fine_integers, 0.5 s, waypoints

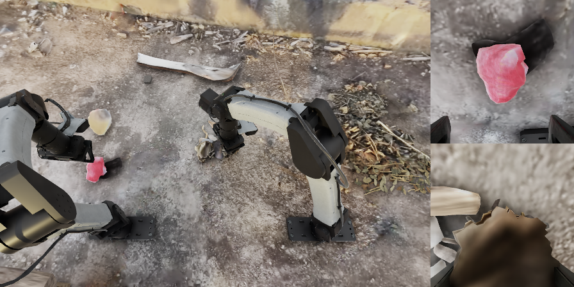R 279 -29 41, -1 -2 -100, -89 -46 2, 63. L 188 434 135, -1 1 -100, -8 -100 -1, 74. Camera -70 0 733, 46 2 -89, 1 -100 -2
27924,-2888,4069,26580,-16238,0,6268,18835,43373,13535,-31306,1267,117,7390

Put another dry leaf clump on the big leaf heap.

28261,-3901,10431,26858,-16116,71,5531,18828,43368,13527,-31308,1276,121,7426
